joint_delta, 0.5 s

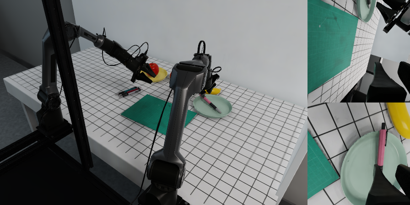R joints 18 126 -105 -6 46 -47, 526 -137 89, 43 10 -90, 85 -38 36, 29. L joints -9 105 -65 -77 62 21, 365 54 166, 18 -89 -43, 22 -39 90, 29. Camera -351 -530 668, 64 51 -56, 63 -78 1

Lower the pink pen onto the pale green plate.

R520401605487491527501 L500500500500500500501
